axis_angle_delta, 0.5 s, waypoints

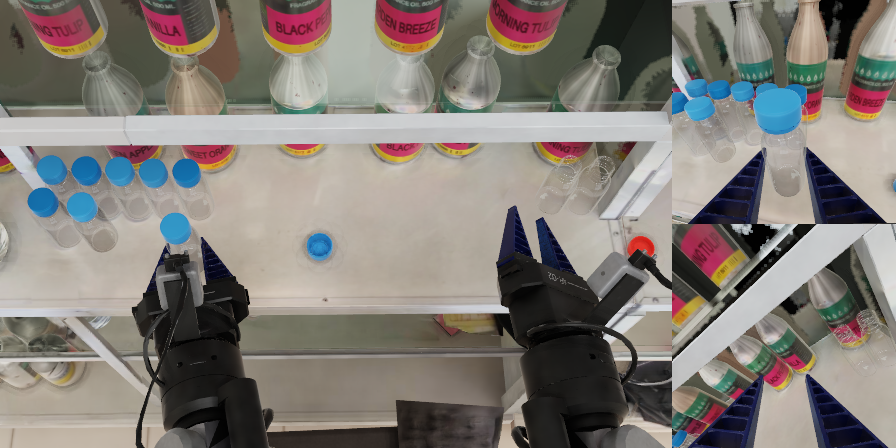R 477 -163 174, 99 1 -15, -9 -79 -61, 43. L 489 221 101, 95 17 -26, 17 -99 -5, 39. Camera 139 61 1013, 38 -2 -93, -4 -100 0

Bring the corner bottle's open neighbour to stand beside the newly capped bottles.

right position: 4.4 -5.8 -5.2; rotation: -0.97 0.14 -0.22 38.3; gripper: 4.3
left position: 2.2 5.9 -2.6; rotation: 0.07 -0.01 1.00 18.3; gripper: 0.0
